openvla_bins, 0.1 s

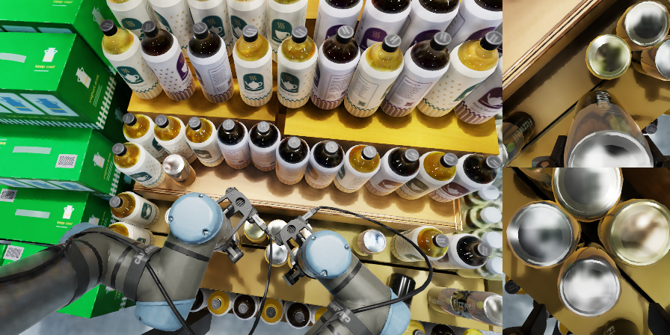R 146 246 761, 7 33 94, 79 -59 14, 88. L -66 175 716, 8 33 94, 67 68 -29, 65. Camera 950, -8 -33 -94

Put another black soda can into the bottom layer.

151 141 123 128 128 128 254 136 140 135 128 129 132 72
